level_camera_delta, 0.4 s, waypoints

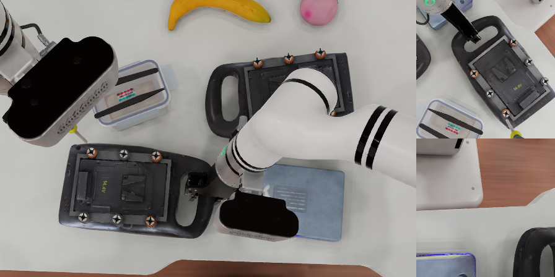R -54 757 120, -36 93 -13, -93 -34 11, 34. L -216 531 183, -6 100 -1, -66 -4 -75, 19. Camera 800, -6 96 27, 100 7 0

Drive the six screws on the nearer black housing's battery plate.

R500500500500500500466 L498501497503399499481
